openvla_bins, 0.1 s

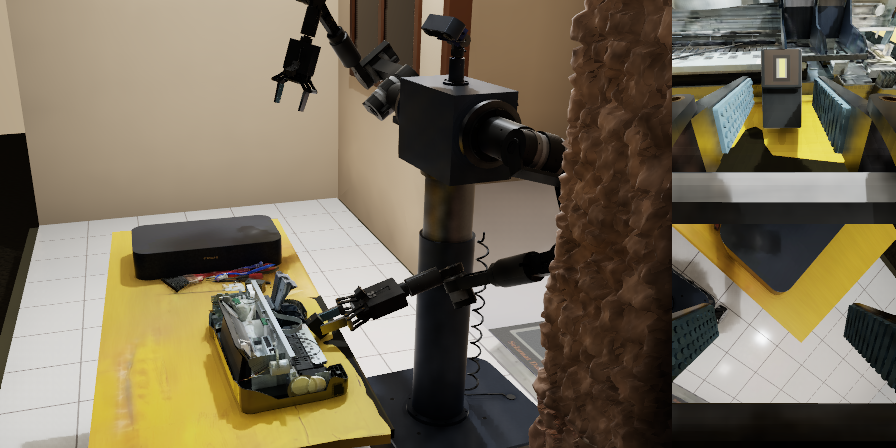R -149 -366 2275, -27 93 23, -83 -35 44, 84. L -30 241 1768, -92 37 -12, -25 -33 91, 46. Camera 873, 0 -94 -34

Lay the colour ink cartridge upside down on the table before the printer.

128 128 128 128 128 128 255 127 129 128 128 128 128 137
